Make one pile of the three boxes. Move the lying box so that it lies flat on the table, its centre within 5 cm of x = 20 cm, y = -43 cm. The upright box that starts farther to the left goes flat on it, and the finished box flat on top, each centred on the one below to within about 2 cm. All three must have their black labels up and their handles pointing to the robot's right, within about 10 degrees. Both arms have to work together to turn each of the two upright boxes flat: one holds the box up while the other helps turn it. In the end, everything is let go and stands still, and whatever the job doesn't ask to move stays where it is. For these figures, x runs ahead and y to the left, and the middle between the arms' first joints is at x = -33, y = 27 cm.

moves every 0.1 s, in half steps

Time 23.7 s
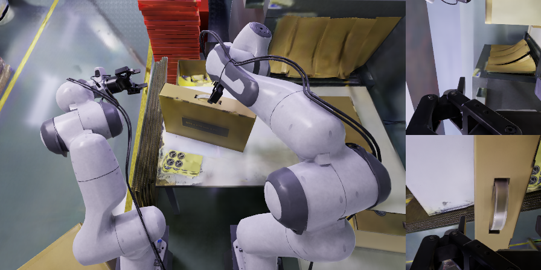C560 R509690405467594510470500405087e552606283 L438705443597482514518598500087e412652344

hold
hold
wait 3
R496512500
R492524501500498500500
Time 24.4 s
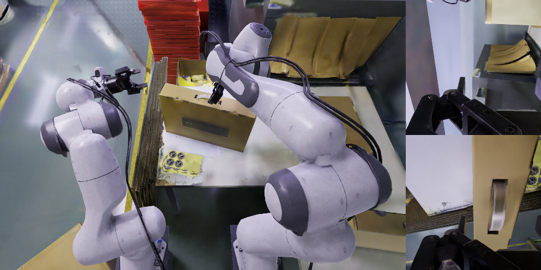C560 R509691405467594510470499405087e552606283 L438705443597482514518598500087e412652344

R488538503
R484546506
R481554510
R479558512
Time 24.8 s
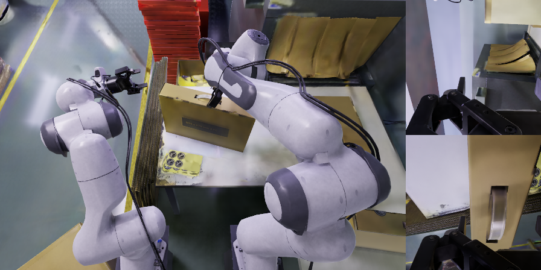C560 R508696404467594510470500404087e552606283 L438705443597483515518598500087e412652344

R477558514
R477558514
R479550514
R481542514
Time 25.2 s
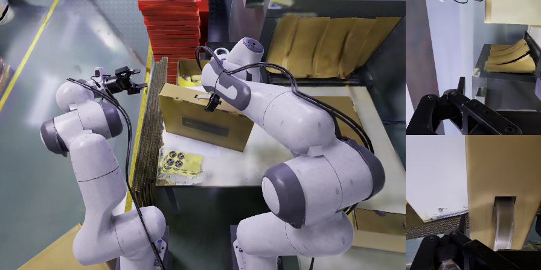C560 R506704404467594510470499404087e551606286 L438705443597483515518598500087e412652344

R483530512
R485520511
R487514511500498500460
R489510511502498500460
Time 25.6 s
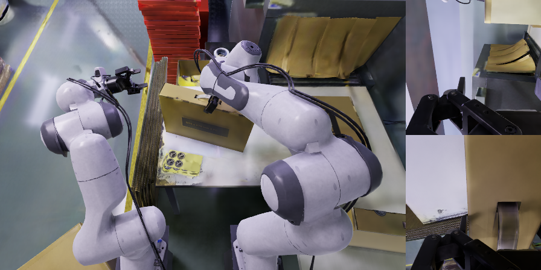C560 R505706405467594510470499404080e551607288 L438705443597483515518598500087e412652344

R489508511502498500460
R489508509500498500460
R489508507500498500460
R491506507500498500460
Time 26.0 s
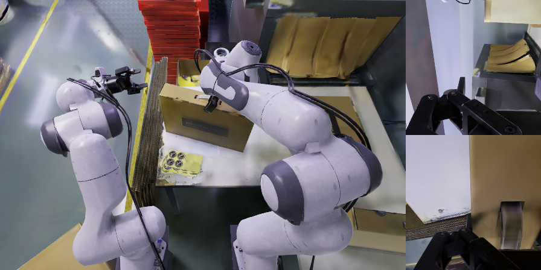C560 R505706405467594510470500405072e551607288 L438705443597483515518598500087e412652344

R491496507500498500460
R491486507
R491460507500502500490
R489432509500504500490
R491402509500512500490
R497374510500522500490
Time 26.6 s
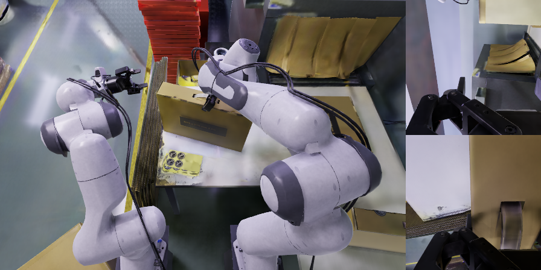C560 R503703405467594510469499405072e550606287 L438705443597483515517598500087e412652344

R505372510500524498490
R513364505502532496490
R516364502502538496490
R516378502500536496490
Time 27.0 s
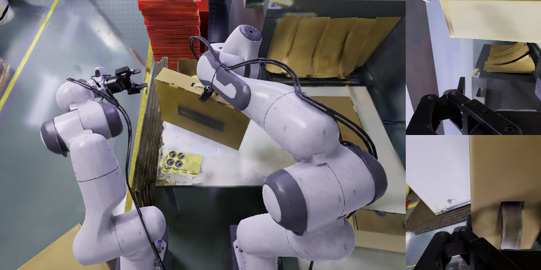C560 R501689407467593514457499410072e551606283 L438705443597483514517598500087e412652344

R516374502500540496490 L506498495500500496500
R518372502500544496490 L513494489499500494500
R518380504501540494490 L517494486499500492500
R518374502501542494490 L533484469497498486500
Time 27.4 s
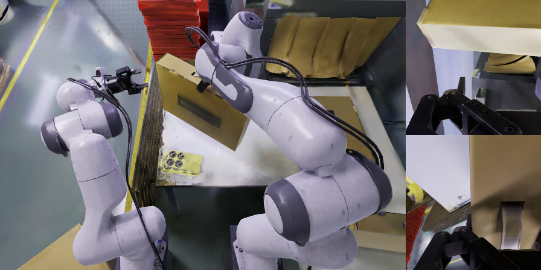C560 R501677407470593519442498419072e551606279 L440706443597482514518598500087e413652344

R520370502501544494490 L548476453496496478500
R520380502501542494490 L549470449496494478500
R520380504502540496490 L558460438495492472500
R522382504502540496490 L562450432493490469500
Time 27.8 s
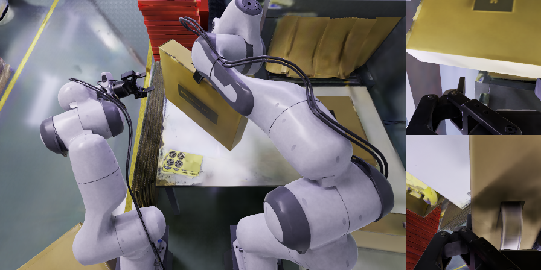C560 R500665407474594524428498430072e550606276 L447705437596476514525597498087e415648342

R523382506502542496490 L567444427493488465500
R525402506501534494490 L551450441495488470500
R522400504501534494490 L552450439495488470500
R522396504501536494490 L552446437493488469500
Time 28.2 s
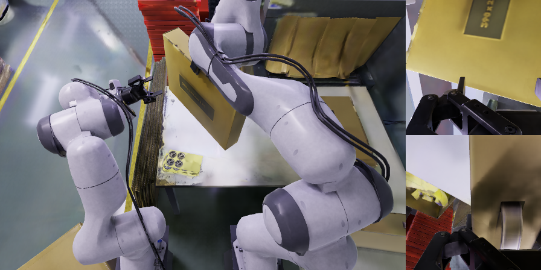C560 R500657407477594526420497440072e550606275 L455702431593467517534594496087e417642340

R523386506501540494490 L560444432493488467500
R523400506503534494490 L545452445495488472500
R523396508504534496490 L547452443495488472500
R525396510504538496490 L549448441493488469500
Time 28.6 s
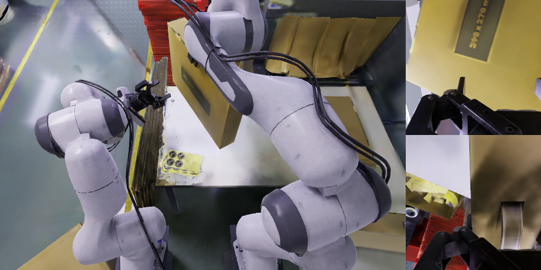C560 R500646407482594529412497453072e549606275 L465697422588456520546589494087e420636336

R525388512501542494490 L554444436493486467500
R525404512501534494490 L539454450493488473500
R522394516502538496490 L542454452495488470500
R522386518502542496490 L544450452495488464500
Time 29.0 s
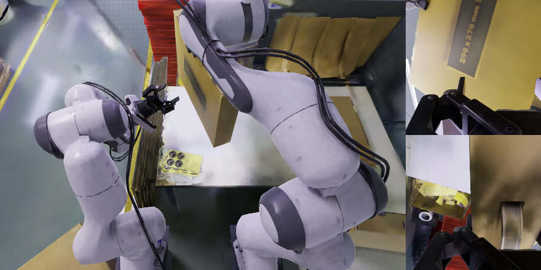C560 R500636406487594530406498466072e548606277 L473693415581446523557582493087e422633334

R524388518504542496490 L540452458495488464500
R522378518504544496490 L541456464494490460500
R524372518504548498490 L537456470494490458500
R524382518504546498490 L526460479494490460500
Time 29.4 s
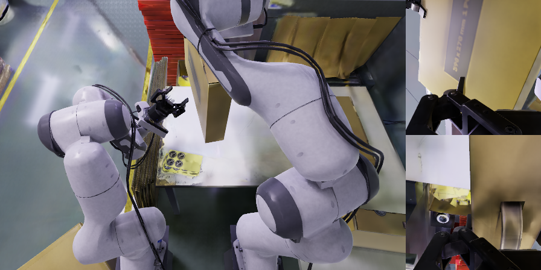C560 R499625406494595532401499483072e547606283 L481689409571434526569572492087e424632334

R524380520504546498490 L529464485494490454500
R526380522504546498490 L529468491495492448500
R526392522504540500490 L533472493494492442500
R524406522504534502490 L536476495494492438500
